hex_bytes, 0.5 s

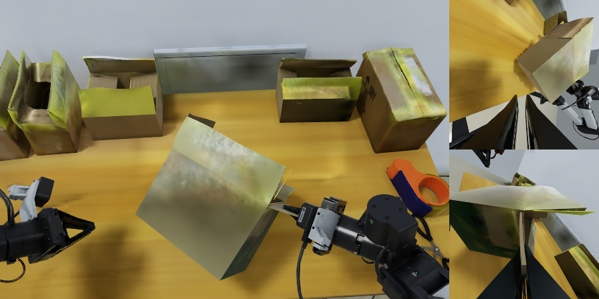R 125 675 278, -81 30 51, 32 -50 80, 2. L -259 676 243, 64 65 41, 67 -73 11, 15. Camera 880, 0 85 52, 100 0 0

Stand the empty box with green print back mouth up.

75D77E7FAB609F5B68FFF5D58049E366B80472CF3A
